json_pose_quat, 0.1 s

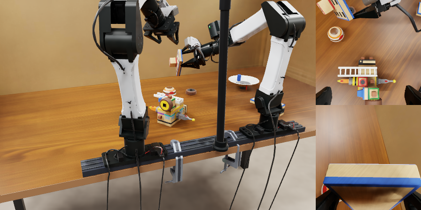R 385 -75 208, 55 74 -39, 72 -18 67, 63. L 233 55 324, 33 -53 -78, -81 -59 6, 72. Camera -722 420 517, 87 -30 -40, -33 -95 -1
{"right": {"position": [0.385, -0.075, 0.208], "rotation": [0.034, -0.535, -0.640, -0.551], "gripper": 0.063}, "left": {"position": [0.233, 0.055, 0.324], "rotation": [0.176, 0.844, -0.420, 0.284], "gripper": 0.072}}

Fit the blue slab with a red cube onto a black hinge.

{"right": {"position": [0.390, -0.084, 0.209], "rotation": [0.025, -0.557, -0.627, -0.544], "gripper": 0.023}, "left": {"position": [0.239, 0.045, 0.275], "rotation": [0.143, 0.870, -0.412, 0.230], "gripper": 0.074}}
